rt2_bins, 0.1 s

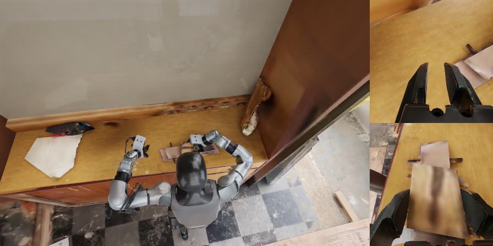R 266 -2 881, -7 78 -62, 100 9 0, 65. L 283 233 928, 68 -32 -66, -43 -90 -1, 22. Camera -130 32 1907, 48 -2 -88, -8 -100 -2

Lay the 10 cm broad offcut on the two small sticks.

0 128 128 128 128 128 128 178 128 127 128 128 128 128 186
